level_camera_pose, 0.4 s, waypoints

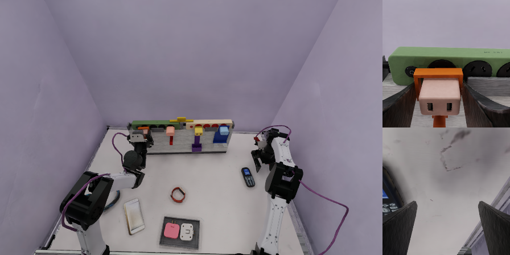R 443 836 481, 1 100 4, 99 -2 11, 75. L -228 631 569, -6 -31 95, 100 -2 6, 54. Camera 880, 2 72 69, 100 -3 0
R611709370501600504599498511075 L443658392494469595600498506054

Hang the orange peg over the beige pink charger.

R611709370501600504599498511076 L443659393495469595600499505012
